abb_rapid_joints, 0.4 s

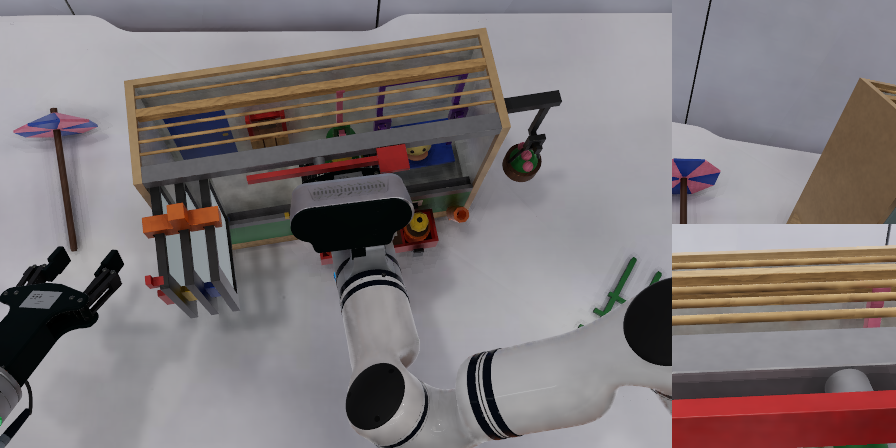R joints 70 117 5 72 -2 -72 -57, 461 -2 126, 85 12 -51, 15 -99 0, 44. L joints -35 -62 22 -117 63 71 19, 330 238 190, 81 -31 -50, -16 -93 33, 53. Camera 156 4 868, 30 0 -96, -1 -100 0
T_ROB_R: MoveAbsJ [69.5,116.5,4.5,71.5,-2.0,-72.3,-56.9], vmax, fine, tool0;
T_ROB_R: g_MoveTo 43.7;
T_ROB_L: MoveAbsJ [-35.0,-61.7,21.7,-117.1,62.7,70.9,19.0], vmax, fine, tool0;
T_ROB_L: g_MoveTo 53.2;

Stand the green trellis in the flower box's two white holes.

T_ROB_R: MoveAbsJ [69.4,116.4,4.4,72.4,-2.4,-73.4,-56.8], vmax, fine, tool0;
T_ROB_R: g_MoveTo 44.6;
T_ROB_L: g_MoveTo 53.7;
